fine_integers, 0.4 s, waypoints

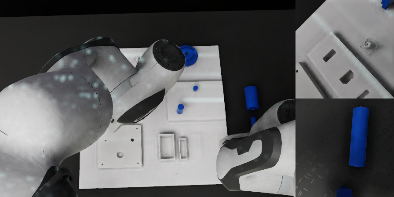R 337 -308 27, 0 0 -100, 6 -100 0, 30. L 448 2 67, -5 30 -95, 71 -66 -24, 41. Camera 147 -23 1006, 32 -2 -95, -6 -100 0
33682,-30833,2750,31401,946,26,3020,44758,204,6745,-26222,-11037,-1039,4141

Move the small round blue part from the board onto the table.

33681,-30832,2756,31401,964,25,2960,49024,-4756,7211,-29919,-4244,-502,4121
